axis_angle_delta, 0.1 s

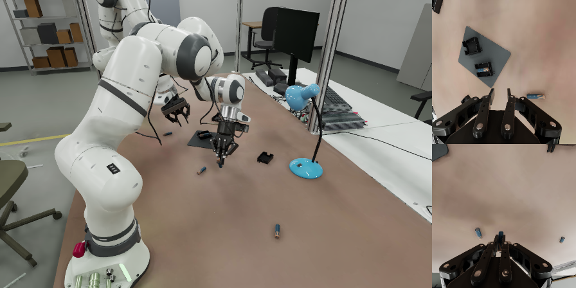R 395 -200 66, -31 -42 -85, 65 -75 13, 13. L 305 165 79, 34 6 -94, -94 1 -34, 36. Camera 125 -1041 694, 24 82 -53, 96 -28 0

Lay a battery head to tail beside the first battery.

right position: 0.3 4.2 -0.2; rotation: 0.33 -0.92 -0.22 15.8; gripper: 0.0
left position: -1.9 1.0 0.1; rotation: 0.23 0.31 -0.92 18.0; gripper: 3.6
